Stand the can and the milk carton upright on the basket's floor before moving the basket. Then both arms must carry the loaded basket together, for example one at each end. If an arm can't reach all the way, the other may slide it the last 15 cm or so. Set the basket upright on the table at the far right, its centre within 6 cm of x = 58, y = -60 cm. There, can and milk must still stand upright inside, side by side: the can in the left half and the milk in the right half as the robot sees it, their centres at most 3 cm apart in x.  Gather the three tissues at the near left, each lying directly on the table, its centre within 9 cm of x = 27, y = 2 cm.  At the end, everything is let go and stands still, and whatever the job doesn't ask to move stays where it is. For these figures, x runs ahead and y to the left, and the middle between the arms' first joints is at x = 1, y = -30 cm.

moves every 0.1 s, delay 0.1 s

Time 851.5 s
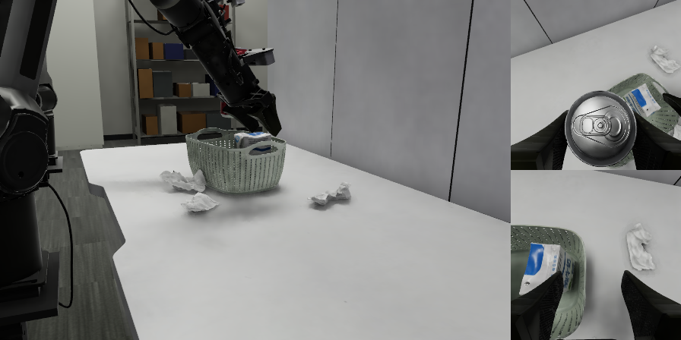C513 R507531466549581533561496421062 L486508504552585497499497400056

R525523471500492502507 L499525485501503496490
R524523472500492502500 L501530493500501496490
R525523471500493503506 L503532497500500496490
R526522471500493503506 L505534499500500496490
R520519476500494502500 L506528500500500496490
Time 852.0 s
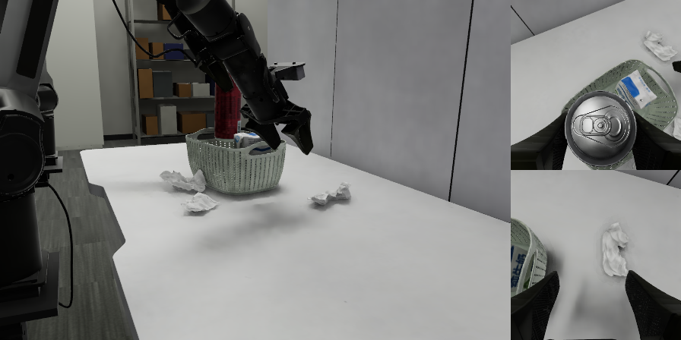C513 R518537454543582537569496428073 L484521500553585496496497400056

R518518479500495502500 L505526500500500497490
R516518481500495502500 L505522500500500497490
R512517485500496502500 L505516501500499497490
R506517489 L504513501
R501516494 L504512501
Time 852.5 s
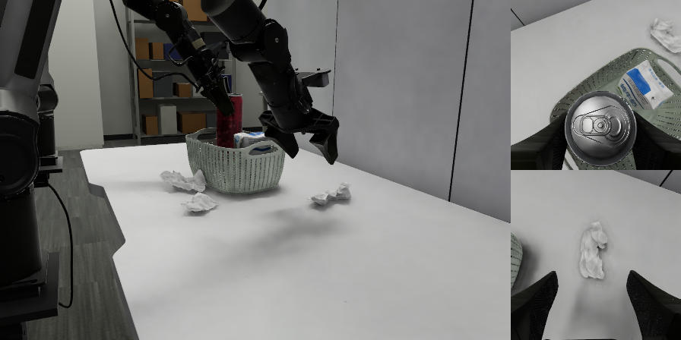C513 R525538447540582541574497433073 L485531500553585496496497400056

R499516496 L504510501
R498516497 L503509500
R498516497 L503508500
R498516498500502503500 L503507500
R498516498500502503500 L503506500
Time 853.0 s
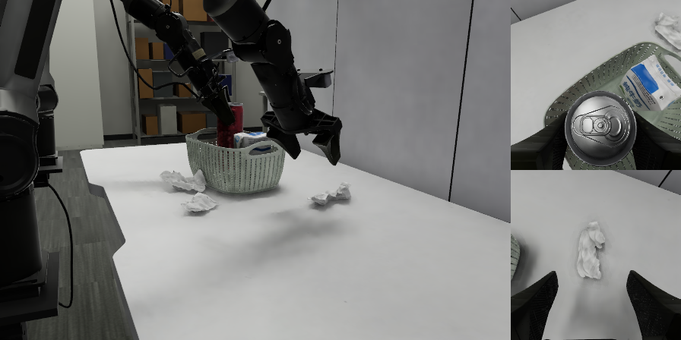C513 R525538447540582541575497434073 L485536500553584496496497400056

R498516498500502503500 L503506500
R498515497 L502505500
R498515497 L502505500
R498515498 L502503500500500498519
R498515497 L502501500500500498519
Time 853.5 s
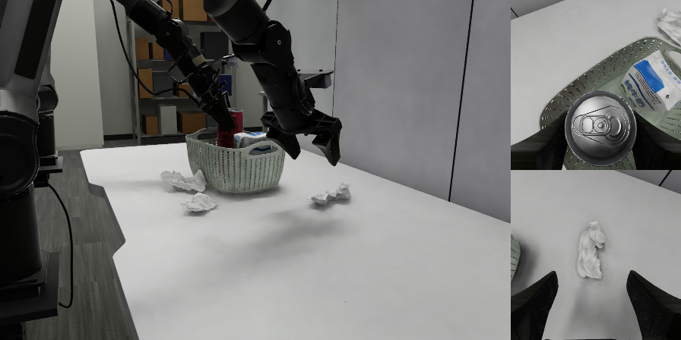C513 R525539447540582541575497434073 L485538500554584496496497400058

R498515497 L502500500500500498516
R498515497 L499502501
R498515497 L498503501
R498515497 L497504501
R498513498 L497504501
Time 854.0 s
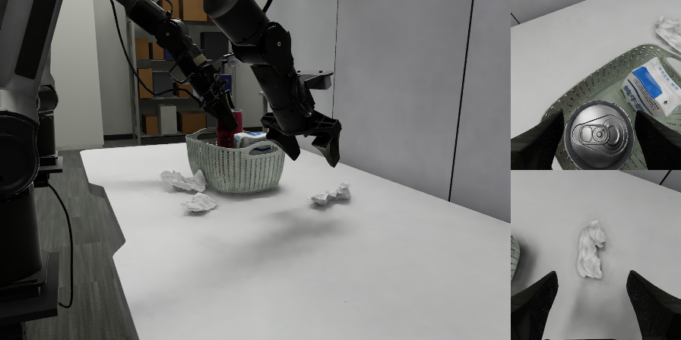C513 R525540447539582541574498433073 L487537500556583496496497400074

R499508498 L497504501
R500503499 L497504501
L496504501
L496504501
L497504501
L497504501
L496504501
L496504501
L496504501
L497504501
L497504501
L497504501
L497504501
L496504501
L497503501
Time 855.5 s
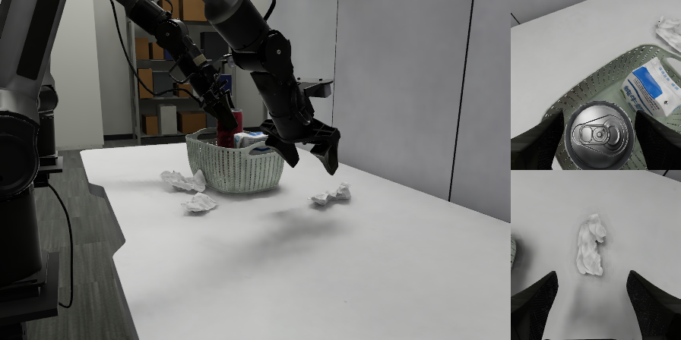C513 R524542447539583541574498433073 L486538500556583496496498400074

L498502501
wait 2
R505509507500503500500 L494489501
R509518513500506499500 L488478501
R513523518500506499500 L484467507
R514522521500504498500 L483464512500498501500
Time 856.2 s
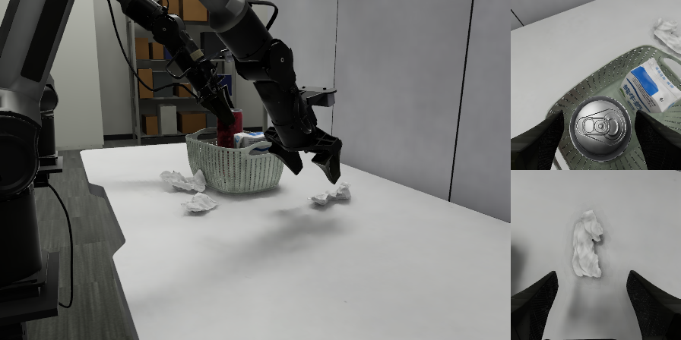C513 R527549448540584537569499428073 L484532500557582496496498400074

R514518521500502498500 L485465514500497501500
R512515519 L493468523500495500496
R511513517 L499472531500493499500
R510511515 L502475535500493499500
R508508513501498498500 L503476537499492499484
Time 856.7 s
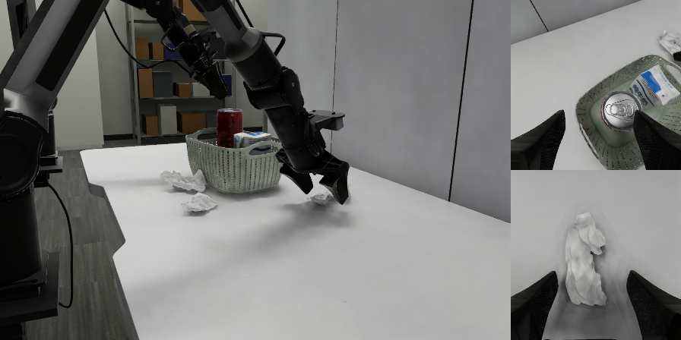C513 R532558453542584535566498425073 L481521510557582501503499400071

R507505512501498498500 L504477538499492498484
R507503511501498497500 L504478538499492498492
R506501509501498497500 L505478538500492498484
R505500508 L505478538500492498484
R504500507 L505483532499494499492
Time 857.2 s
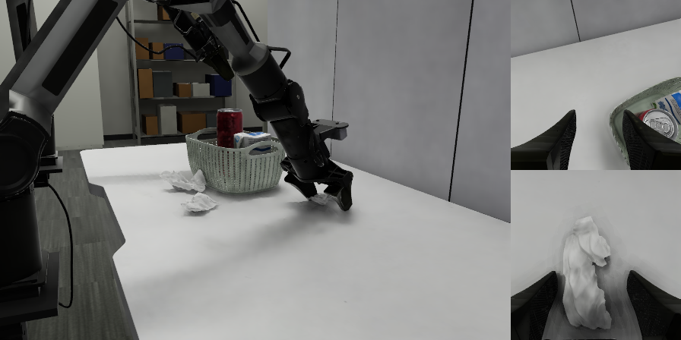C513 R534561455542583537567499426073 L483511526560579508515499401041

R504501506 L504487531499494500500
R503502505 L504488530499494500500
R502502504499499499460 L503492520499496500500
R501502502498499500460 L502497509
R500502502498499500460 L501501502
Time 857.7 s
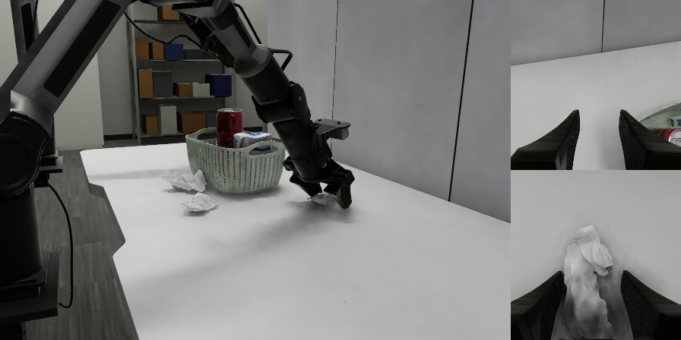C513 R535561457543582538567499425040 L484506537561578513523499403040

R499503500498499500460 L501502499
R499503500498499500465
R499503500498499500467
R499503499498499500468
R498503499498499500469
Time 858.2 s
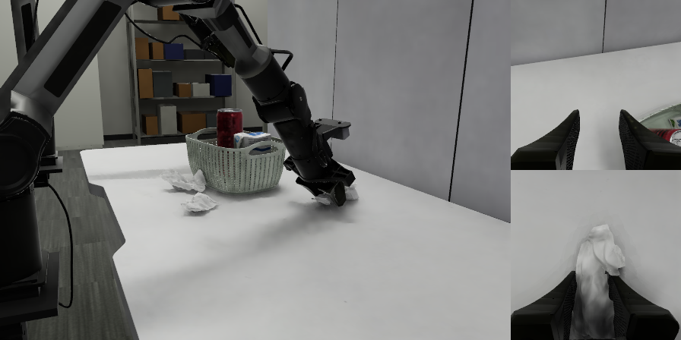C513 R536561457543582538567499426032 L484506537561578513523498403040

R499503499498499500469
R499493499
R498483499
R498475499
R499469500
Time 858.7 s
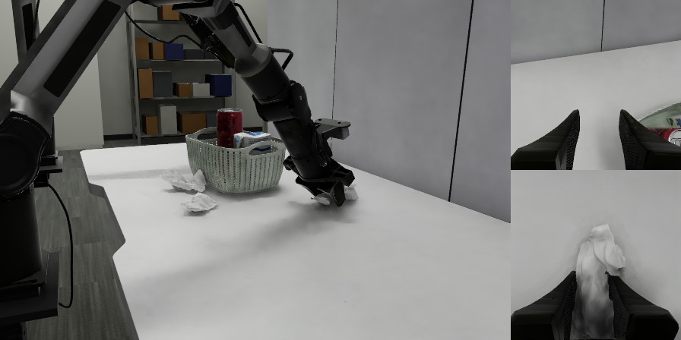C513 R535560456542583536567499425031 L484507536560579512523498403040

R501468502
R501470503
R501474503
R501477503
R501478504500498498486
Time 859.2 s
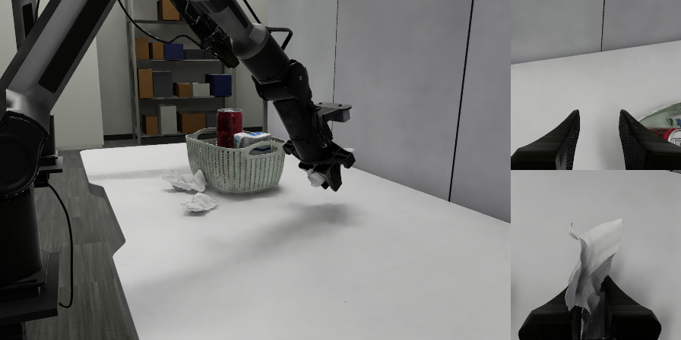C513 R535553456542583536567499425011 L484507536560579512523498403040

R501479504500498498490
R501478503500499498490
R501478503500499498490
R500481504
R500485504501499498491
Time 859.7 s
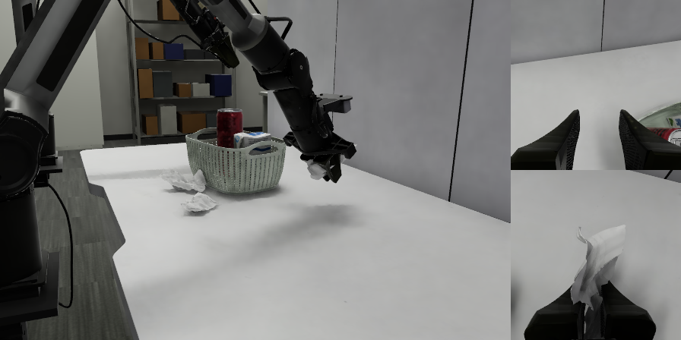C513 R535549456542584535567498425009 L484507536560579512523498403040

R500487504500498498492
R500488504500498498492
R500488504
R500488504
R500488504
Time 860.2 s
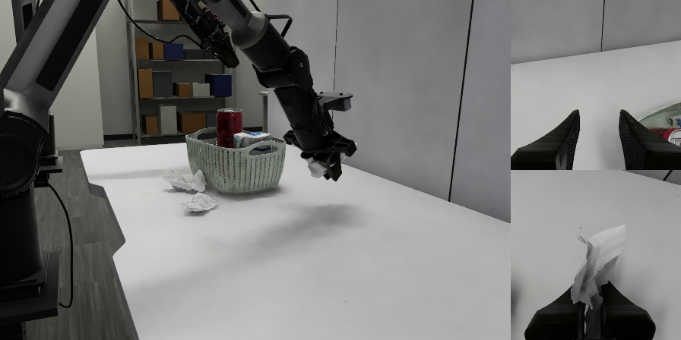C513 R535549456542584535567498426009 L484507536560579512523498403040

R500488504
R500488504
R500488504
R500489504
R499493503
R499497502
hold
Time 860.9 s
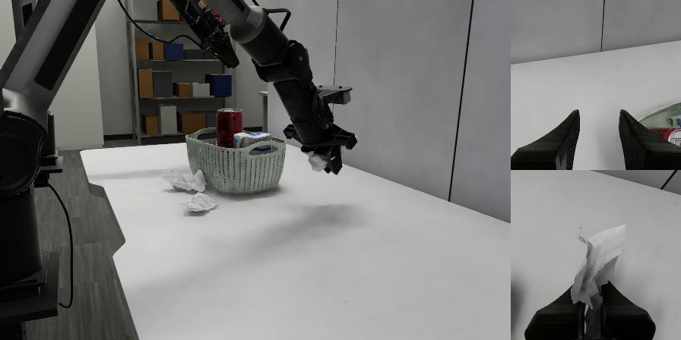C513 R535546457543583536568497426009 L484507536560579512523498403040

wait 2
R486494503500499500492
R472489506500498500492
R460487507500497501492
R456488506500497501492
R457490504499497501492
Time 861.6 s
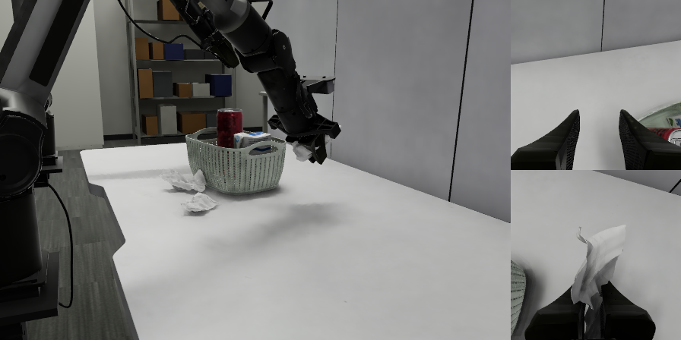C513 R525540460542582539570498429009 L484507536560579512523498403040

R469494501
R469494501499498501492
R466493501499498501492
R460491502499497501492
R469493502
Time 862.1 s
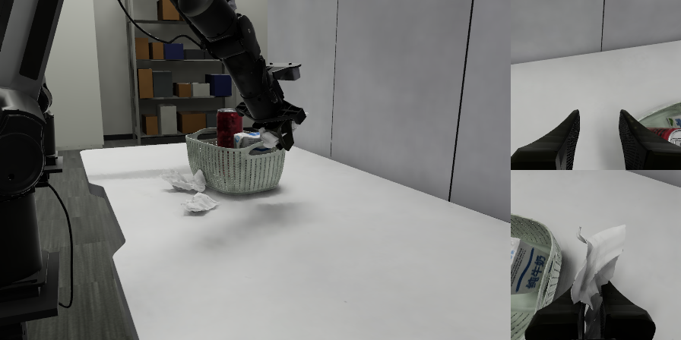C513 R510535463540582541573498432009 L484507536560579512523498403040

R469494503498498500492
R466495504498498500492
R460494506498498500492
R469496505
R470498507499498501492
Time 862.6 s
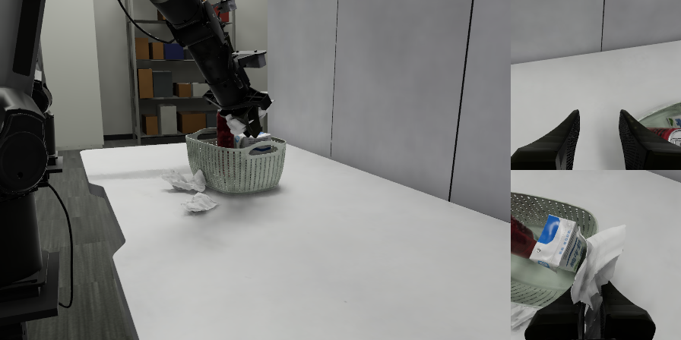C513 R496530467539582543576498435009 L484507536560579512523498403040

R468499509499498501492
R463498513499497500492
R471498510
R473497514500498500492
R472497518500498500492
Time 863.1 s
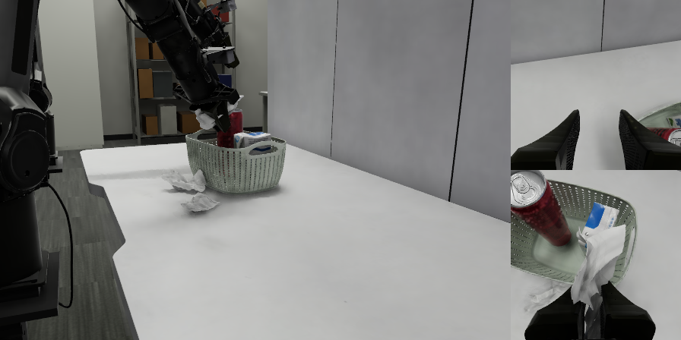C513 R483529472536582544579498438009 L484507536560579512523498403040

R468498523500497500492
R474503518
R476508519499498499492
R476510522499498499492
R472511527499497499492
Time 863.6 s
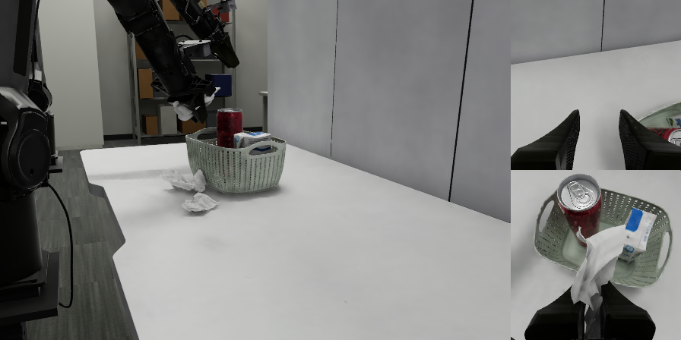C513 R471527481535581547581499442009 L484507536560579512523498403040

R478510521
R480511523499498500492
R481513526499498500492
R477514531500497500492
R481514523
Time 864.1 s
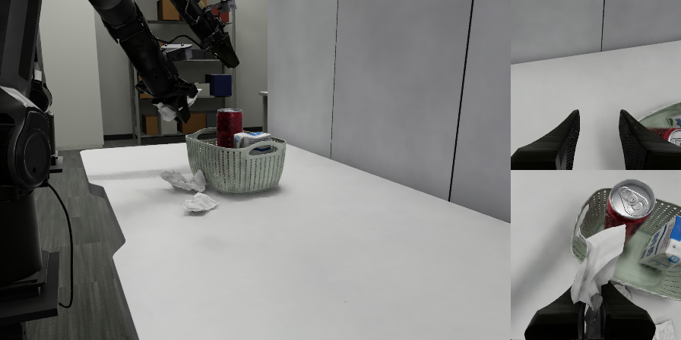C513 R461528493532580550585499447009 L484507536560579512523498403040

R482515524499498500492
R482516528499499500492
R480518533500498500492
R483517525
R484519524499498500492
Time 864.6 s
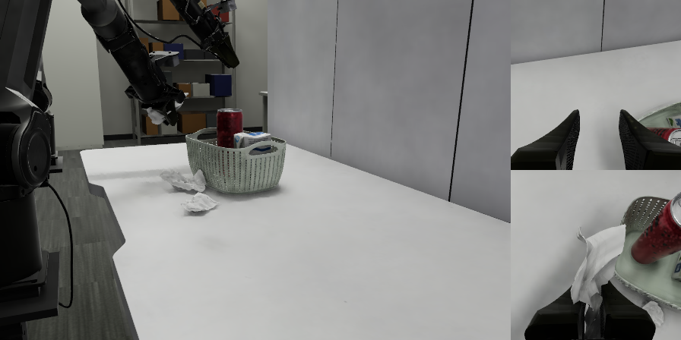C513 R452532506530579553586501450009 L484507536560579512523498403040

R484521527498498500492
R481524531498497499492
R484521523498497499492
R487530516497498499492
R491538514496499500492
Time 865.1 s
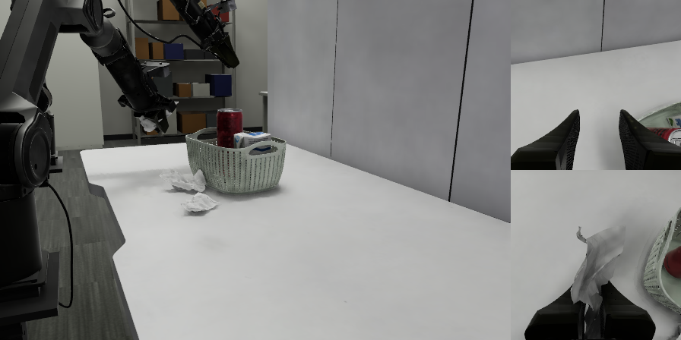C513 R446538517529579555588501453009 L484507536560579512523498403040

R492544515496499500492
R495550509494499500492
R497552503494499500492
R499538499495500500492
R500530499496500499492
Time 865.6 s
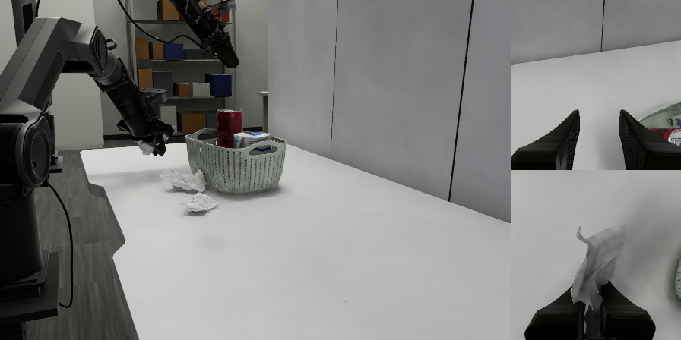C513 R443555520528582550589498454009 L484507536560579512523498403040

R500524501
R500519500
R501517499
R501511499499500500540
R501509500500500500540
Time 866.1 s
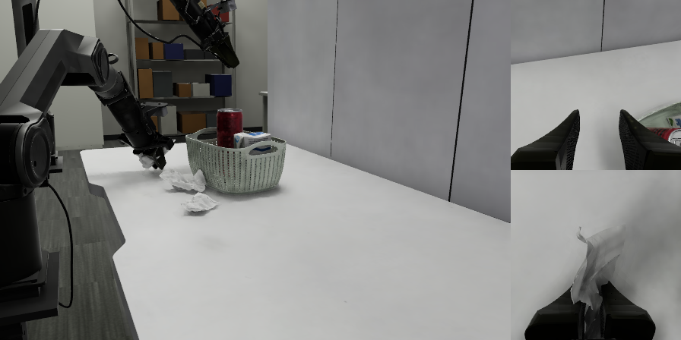C513 R443559520528583549589497454018 L484507536560579512523498403040

R501508500500500500534
R501508500500500500514
R502508499
R502508499
R502509498
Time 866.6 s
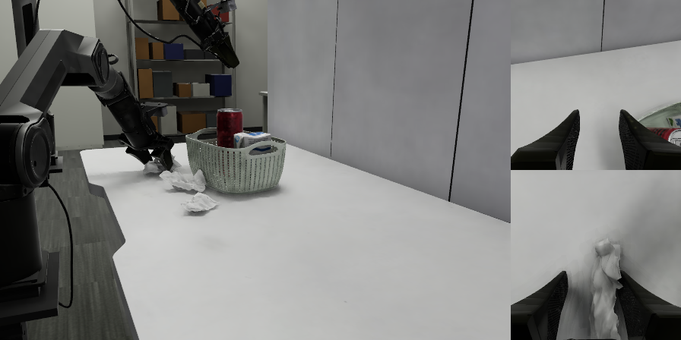C513 R443559521528582550589498454052 L484507536560579512523498403040

R502508498
R501495496
R500480495
R501467492501501499500
R501459489
